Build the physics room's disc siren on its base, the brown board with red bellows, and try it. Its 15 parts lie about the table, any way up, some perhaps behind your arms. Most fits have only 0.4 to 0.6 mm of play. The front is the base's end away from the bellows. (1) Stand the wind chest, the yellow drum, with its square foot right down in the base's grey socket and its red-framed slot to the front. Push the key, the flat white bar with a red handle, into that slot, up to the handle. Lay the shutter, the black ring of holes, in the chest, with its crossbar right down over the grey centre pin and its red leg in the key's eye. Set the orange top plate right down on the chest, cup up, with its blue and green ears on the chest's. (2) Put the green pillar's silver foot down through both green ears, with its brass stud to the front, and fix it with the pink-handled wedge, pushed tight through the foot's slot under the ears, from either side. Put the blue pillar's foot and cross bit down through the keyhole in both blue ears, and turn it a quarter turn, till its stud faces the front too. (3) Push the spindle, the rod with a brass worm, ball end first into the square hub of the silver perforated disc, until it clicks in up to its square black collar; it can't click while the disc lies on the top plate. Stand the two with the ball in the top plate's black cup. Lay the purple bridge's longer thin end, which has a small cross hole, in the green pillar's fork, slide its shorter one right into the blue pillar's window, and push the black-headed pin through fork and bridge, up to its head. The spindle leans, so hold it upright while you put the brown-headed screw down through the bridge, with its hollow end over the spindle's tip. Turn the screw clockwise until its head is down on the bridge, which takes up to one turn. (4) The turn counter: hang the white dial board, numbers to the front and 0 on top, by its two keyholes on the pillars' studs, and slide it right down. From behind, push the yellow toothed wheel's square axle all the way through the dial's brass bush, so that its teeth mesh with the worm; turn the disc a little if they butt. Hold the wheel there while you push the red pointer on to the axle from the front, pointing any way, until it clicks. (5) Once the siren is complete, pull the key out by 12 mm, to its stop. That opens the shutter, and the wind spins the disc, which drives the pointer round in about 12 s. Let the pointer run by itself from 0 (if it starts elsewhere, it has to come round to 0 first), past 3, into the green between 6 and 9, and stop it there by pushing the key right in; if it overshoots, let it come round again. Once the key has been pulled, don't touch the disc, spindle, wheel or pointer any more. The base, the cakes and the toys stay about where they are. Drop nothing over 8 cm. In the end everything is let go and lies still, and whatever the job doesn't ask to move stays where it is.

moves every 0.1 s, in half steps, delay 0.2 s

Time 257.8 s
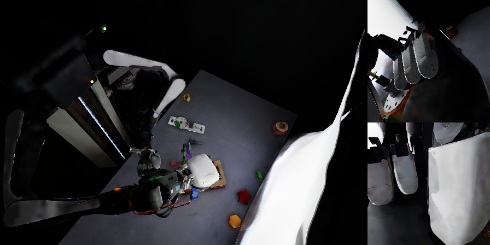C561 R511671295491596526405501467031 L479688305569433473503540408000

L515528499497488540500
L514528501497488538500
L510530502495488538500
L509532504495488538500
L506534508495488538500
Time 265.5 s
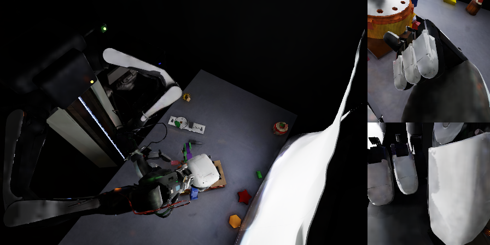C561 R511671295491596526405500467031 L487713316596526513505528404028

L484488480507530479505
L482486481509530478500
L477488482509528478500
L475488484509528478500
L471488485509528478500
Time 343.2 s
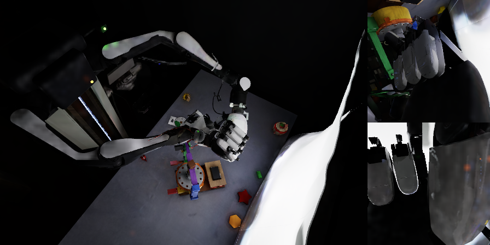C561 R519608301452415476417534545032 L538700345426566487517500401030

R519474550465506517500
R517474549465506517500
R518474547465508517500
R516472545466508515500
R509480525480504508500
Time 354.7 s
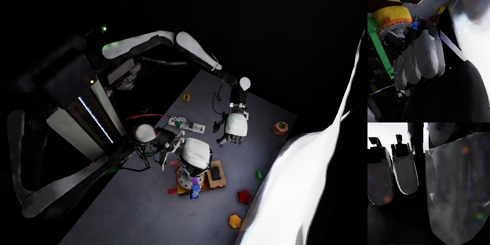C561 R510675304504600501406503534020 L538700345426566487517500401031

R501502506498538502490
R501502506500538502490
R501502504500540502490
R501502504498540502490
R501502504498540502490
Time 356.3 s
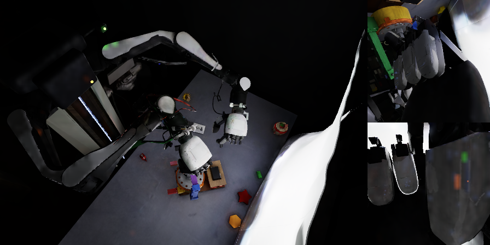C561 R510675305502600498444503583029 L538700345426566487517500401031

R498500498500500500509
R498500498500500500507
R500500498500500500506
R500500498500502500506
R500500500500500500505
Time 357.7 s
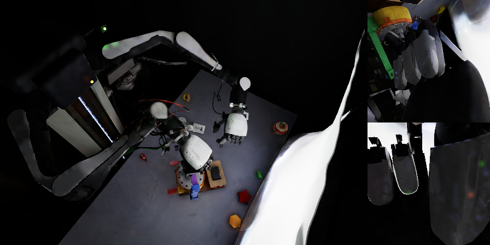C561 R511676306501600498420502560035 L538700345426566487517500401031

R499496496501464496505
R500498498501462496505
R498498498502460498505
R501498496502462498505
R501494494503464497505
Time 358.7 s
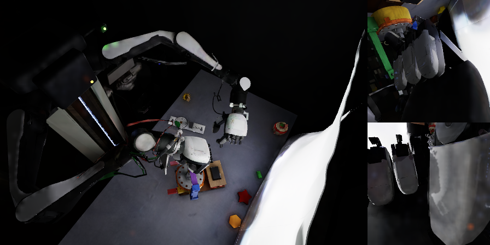C561 R510676307501600499400501494035 L538700345426566487517500401031

R506494491505468497505
R506494491502470498505
R506494491502472498505
R506494493502470498505
R506496491502470498505
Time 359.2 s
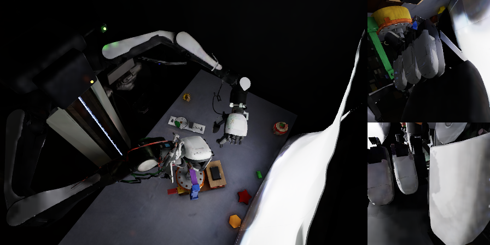C561 R510676307502600500406502466035 L538700345426566487517500401031

R504498491502474500505
R502500490502474502505
R501500494502486502463
R503500497502498502463
R502500498500500500476
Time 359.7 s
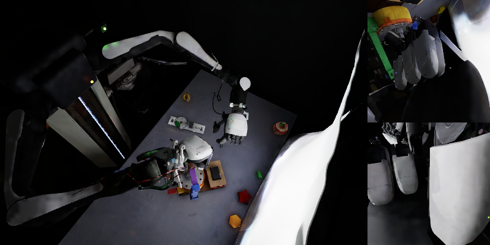C561 R510675306502600502417503445023 L538700345426566487517500401031

R502498500500500500484
R500498498500500500484
R500498498500500500484
R500500500
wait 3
R502500500500514500490
R502500500500530500490
R502498502499532496490
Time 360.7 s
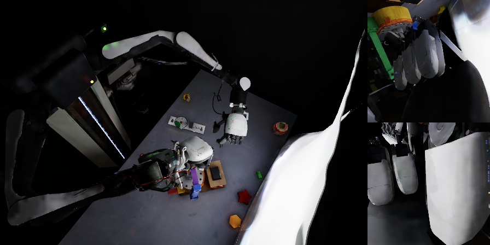C561 R510675305501600503414502449020 L538700345426566487517500401031

R499498504497530495490
R498500502498530498490
R499500504498528498490
R499500504497530497490
R497500503496532499490
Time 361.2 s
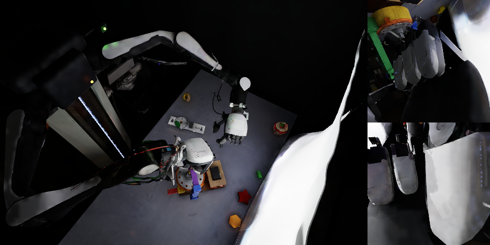C561 R511675305502600503403503478020 L538700345426566487517500401031

R497500505496534501490
R497502505498534502490
R497502505496534501490
R497502503496534501490
R497502503496534501490
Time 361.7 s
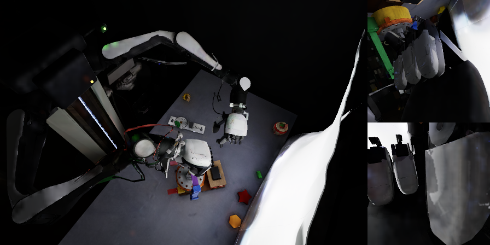C561 R511675305503600502401503514020 L538700345426566487517500401031

R497502503498536502490
R497502503498538502490
R499502504498538502490
R499502504498538502490
R499502504500538502490
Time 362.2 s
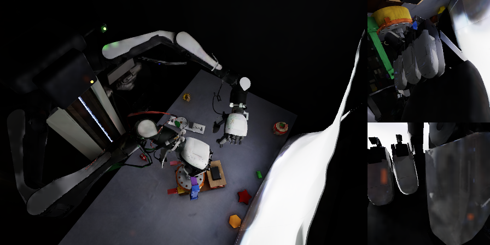C561 R510675305503600500409503542020 L538700345426566487517500401031

R499502504500538502490
R502500502498538500490
R502500502498538502490
R499502504500538502490
R501502504500536502490
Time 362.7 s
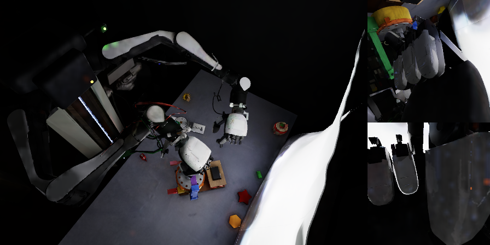C561 R510676305503600499430503571020 L538700345426566487517500401031

R501500504500534500490
R501500504500520500490
R500500502498506502490
hold
hold
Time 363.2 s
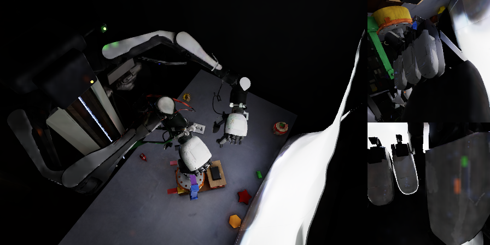C561 R510676305502600498444503583020 L538700345426566487517500401031

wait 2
R500500502500500500525
R500500502500500500525
R502500502500500500522
R500502500500500500513
R500502500500500500509
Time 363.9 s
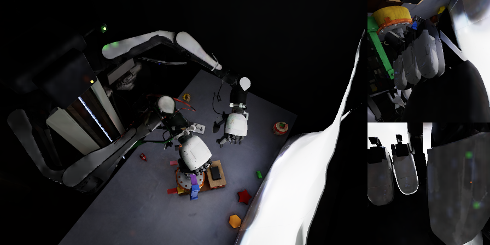C561 R510676305502600498444503583031 L538700345426566487517500401031

R500500498500500500507
R500500498500500500506
R500500500500500500506
R500500500500500500505
R500500500500500500505
R500500500500500500505
R500500500500484500505
R500500500500470500505
R500500500502462498505
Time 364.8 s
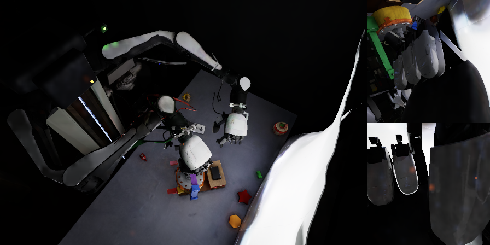C561 R511676305502600498441503581035 L538700345426566487517500401031

R498500498502462498505
R498498498502460498505
R498498498500460498505
R498498498502462498505
R498498498502462498505
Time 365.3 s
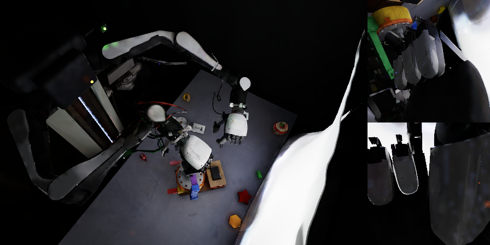C561 R511676306502600498416503554035 L538700345426566487517500401031

R498498498502462498505
R500496498502462498505
R500496498502462498505
R501496496502462498505
R501496496502464498505
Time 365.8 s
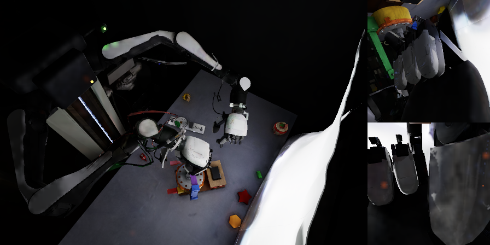C561 R510676306501600499402502522035 L538700345426566487517500401031

R501496496503464497505
R503494497503464497505
R503494495505464497505
R504494493505466497505
R506494491503468497505
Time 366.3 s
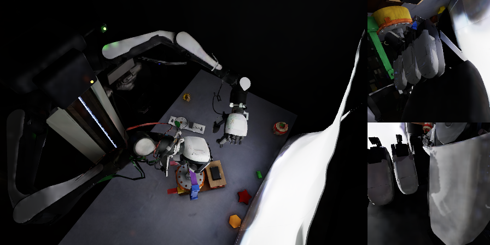C561 R509677307501600499401501490035 L538700345426566487517500401031

R506494493502470498505
R505494495504470499505
R504494493504470499505
R504496491502472500505
R504498491502474500505
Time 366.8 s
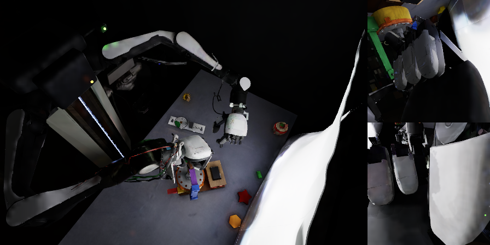C561 R510676307503600501410503457035 L538700345426566487517500401031

R502498492502474500505
R501498496502486502463
R501500494502498502463
R502500498500500500476
R502498500500500500484
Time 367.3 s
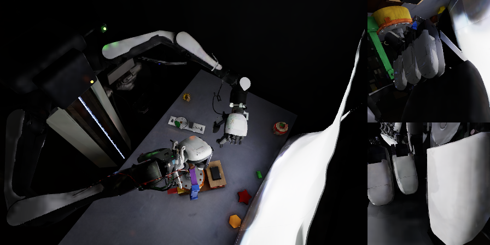C561 R510676306502600502417503445020 L538700345426566487517500401031

R502498500500500500484
R502498500500500500484
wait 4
R500500500500516500490
R500500500500532500490
R502500502498532498490
R499500504498530498490
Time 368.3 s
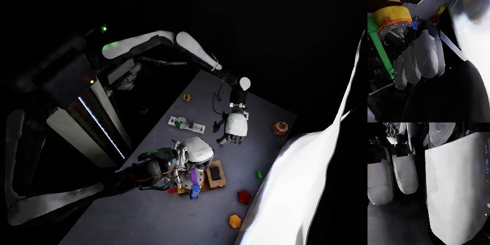C561 R510676305501600502409502458020 L538700345426566487517500401031

R499500504498530498490
R497502503497530497490
R497502505498532498490
R497502505498534500490
R497502505500536502490
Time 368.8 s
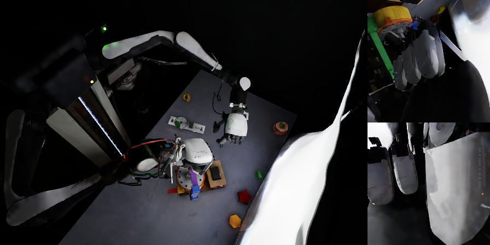C561 R511676305503600501401503488020 L538700345426566487517500401031

R497502505500536502490
R497502505500536502490
R497502503498538502490
R498502502498540502490
R498502500498540500490
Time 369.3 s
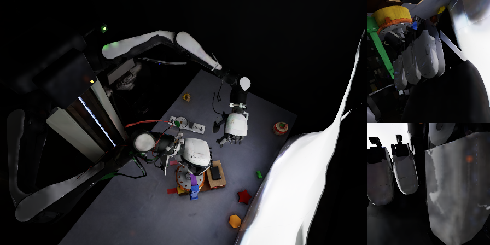C561 R510676306503600501402503520020 L538700345426566487517500401031

R498502500498540500490
R500502500500542502490
R500504498500544502490
R501504496500544500490
R501502496500540500490
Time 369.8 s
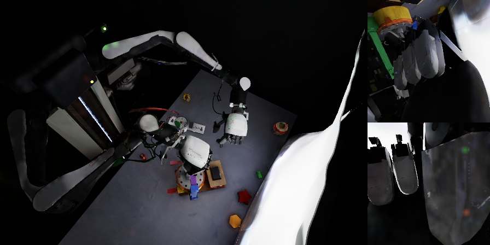C561 R510676306503600499414503551021 L538700345426566487517500401031

R501502494500540500490
R501502494500528500490
R499502494500514500490
R499502494502506498490
R499502494
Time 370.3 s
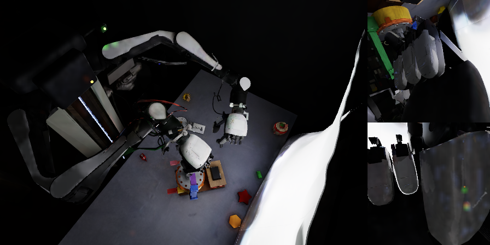C561 R510676306502600498425503566021 L538700345426566487517500401031

R499502494
R499502494
R499502494
R499502494
R499500496
R499500496
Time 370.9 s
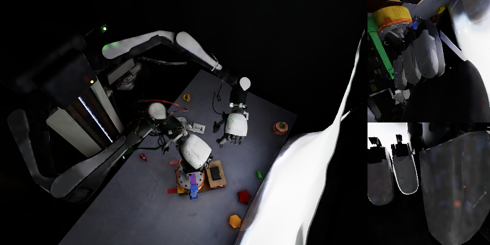C561 R510676306503600499425503566021 L538700345426566487517500401031

hold
hold
hold
R500500498500502502524
R500502498500502502524
R500500498498500502521
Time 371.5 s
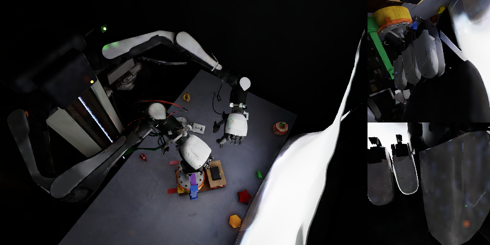C561 R510676305503600500427502569025 L538700345426566487517500401031

R499500506496492501512
R501498515498492500509
R501500513500494502507
R501500506500496502506
R501500504500498500505
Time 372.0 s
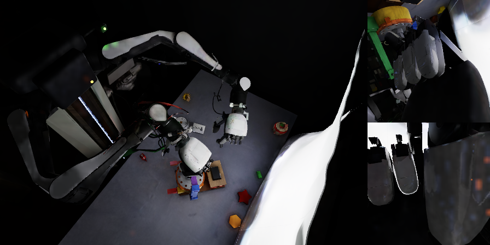C561 R510676305502600499427502568034 L538700345426566487517500401031

R500498500500500500505
R500500500500500500505
R500500500500500500505
R500500500500484500505
R500500500500468500505
R498500500500462498505
R497498495500462498505
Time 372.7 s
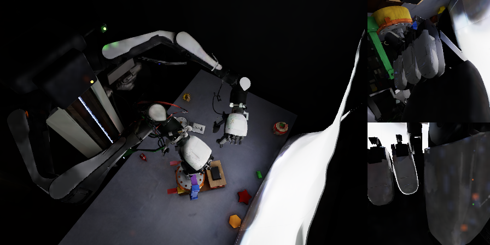C561 R511677306502600498418502557035 L538700345426566487517500401031

R499498496502462498505
R499498496502462498505
R499498494502464498505
R499498496502464498505
R501498496502462498505
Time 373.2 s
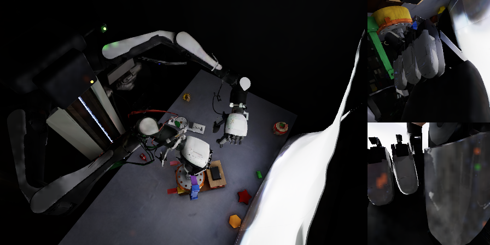C561 R510677306502600499404502526035 L538700345426566487517500401031

R501496496502462498505
R501496494505464497505
R504494493505466497505
R504496491503466497505
R504496491503466497505
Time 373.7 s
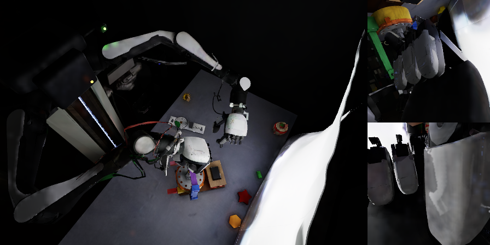C561 R509677307501600499400501494035 L538700345426566487517500401031

R504496493504468499505
R504496491504472499505
R505494489502474498505
R505496489502472498505
R504498491502470500505
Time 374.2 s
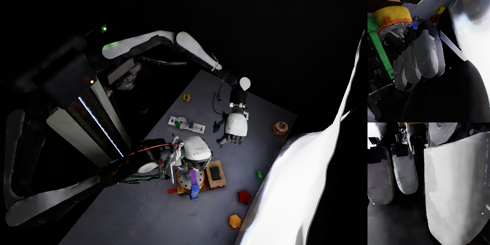C561 R509676307503600500408503460035 L538700345426566487517500401031

R502500490503470503505
R502500490502468502505
R502500492502466502505
R501502494501468504505
R501502494499470504505
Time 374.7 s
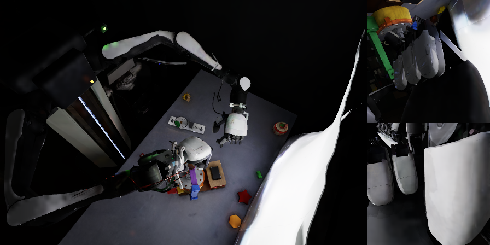C561 R510676306503600502423504436035 L538700345426566487517500401031

R501502496500484502463
R500502498502496502463
R500502498500500500476
R500502500500500500480
R500502502500500502480
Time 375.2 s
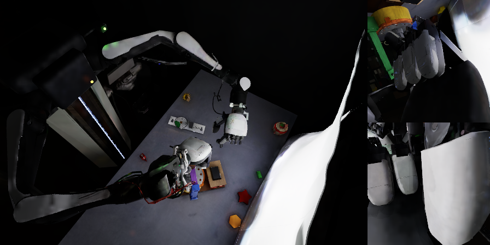C561 R510676305502600502432503427024 L538700345426566487517500401031

R498502500500500502480
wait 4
R500500500500516500490
R500502500500534500490
R502502500500542498490
R502502502505544497490
R502502502505542497490
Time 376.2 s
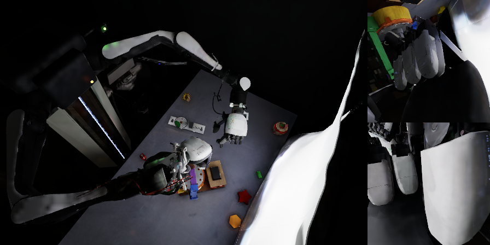C561 R509676305501600500418501442024 L538700345426566487517500401031

R502502502503540497490
R503502503503538497490
R502502502502536498490
R502502502500536498490
R502504502500536498490
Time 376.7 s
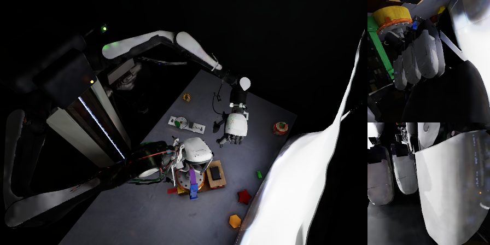C561 R510676305502600501404502471027 L538700345426566487517500401031

R499504504498534500490
R498502510498534502482
R497502512498536502484
R497502514498536502486
R497502514498536502487
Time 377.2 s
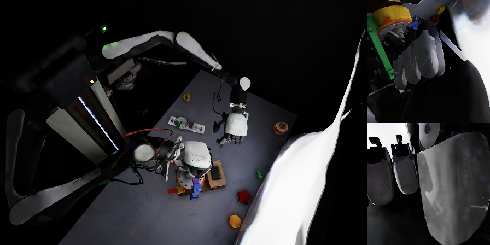C561 R510676303503600501400503508017 L538700345426566487517500401031

R499502514500536500487
R501502515500538500488
R501502515500538500490
R502502517500538502490
R503502515502538502490
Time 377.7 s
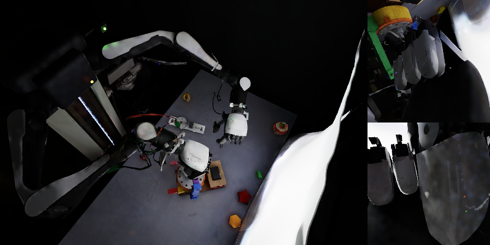C561 R510676303503600499411503545010 L538700345426566487517500401031

R505500515500538500500
R507498514500538498500
R507498514500536498500
R509498514500536498500
R511498515500534498500
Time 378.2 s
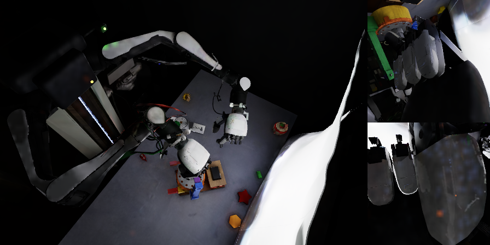C561 R508677303501600498433502574000 L538700345426566487517500401031

R511498515500532498500
R513498513501518496500
R513498513
R513498513503496497500
R513498513503494497500
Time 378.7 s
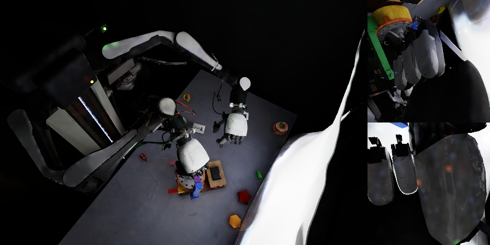C561 R508677303499600497449502586000 L538700345426566487517500401031

R513498513503494495500
R513498513503494495500
R514498511503496495500
R512498511503496497500
R510498510
R510498510
R510500510
R510500510
R510498510501496496500
R510498510501496496500
R510498510501496496500
R510498510501496496500
R510498510501496496500
R508484508503480497539
R506468508503466495539
R502454502506460493533
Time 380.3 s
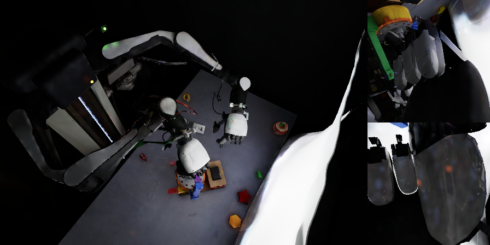C561 R508677303498600497446502584003 L538700345426566487517500401031

R486448489500464498520
R482456481500472500512
R481468477500478502509
R483486478500490502507
R486498478498502502506
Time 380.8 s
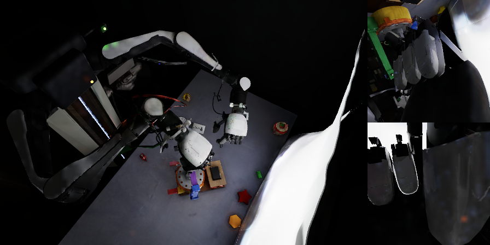C561 R510666306504600502421502561031 L538700345426566487517500401031

R486502480497506503505
R487502485497506505505
R487502485497504505505
R488502483497504505505
R492500488498504502505
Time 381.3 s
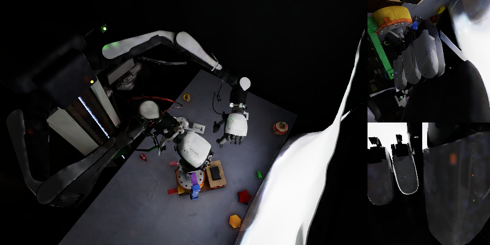C561 R509666305503600502421502561032 L538700345426566487517500401031

R495500493500504502505
R497500497500500502505
hold
hold
hold
